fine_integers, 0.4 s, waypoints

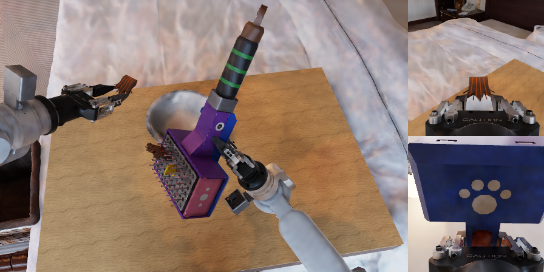R 405 -18 474, 6 52 85, -83 -44 33, 42. L 540 181 430, 70 -50 -51, -57 -82 3, 40. Camera 86 -6 977, 53 0 -85, 0 -100 0
40481,-1779,47431,-2566,6172,20732,4193,54015,18057,42990,23725,-7182,13436,3951

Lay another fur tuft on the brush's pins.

40183,1019,51119,-6881,5981,18012,2844,48254,11735,52407,21714,-12164,11332,2602
